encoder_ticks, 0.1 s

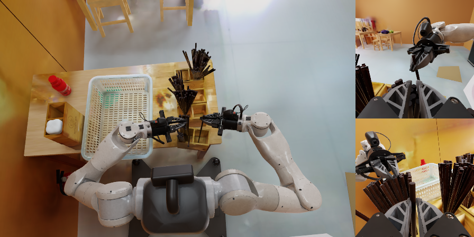R joints -123 -22 113 -118 65 14 54, 327 -156 271, 27 94 -21, 92 -32 -21, 7. L joints 69 -42 -59 -131 -47 34 -30, 315 -61 296, 17 -96 -24, -99 -17 0, 8. Camera 6 -20 1210, 34 -2 -94, -9 -100 -1
653,1798,3334,701,2787,2209,2662,7,2836,1565,1380,557,1510,2435,1710,8

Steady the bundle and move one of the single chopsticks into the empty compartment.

651,1797,3324,704,2783,2203,2656,0,2836,1566,1383,559,1511,2441,1711,7
